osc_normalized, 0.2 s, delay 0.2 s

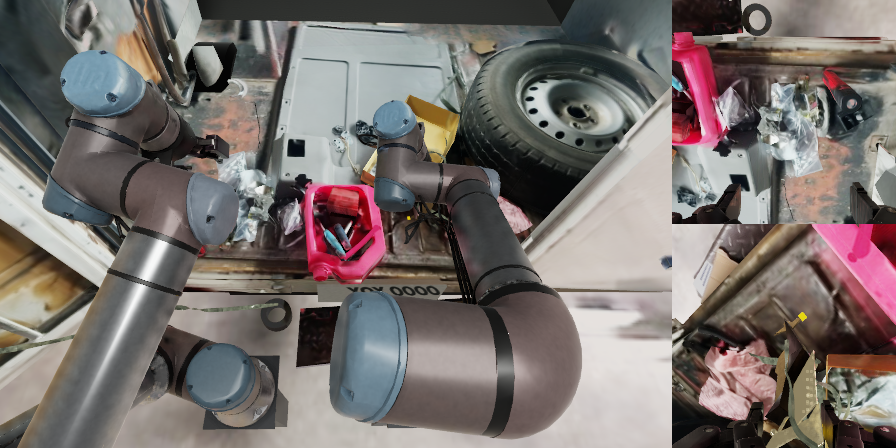R 459 -240 197, 21 -43 -88, 64 74 -21, 49. L 370 268 385, 45 0 -89, 1 100 0, 87. Camera -118 11 930, 53 -2 -85, -1 -100 2

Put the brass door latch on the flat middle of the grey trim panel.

[0.288, 0.063, 0.052, 0.015, -0.016, 0.111, 0.78, 0.000, 0.000, 0.000, 0.000, 0.000, 0.000, -0.99]
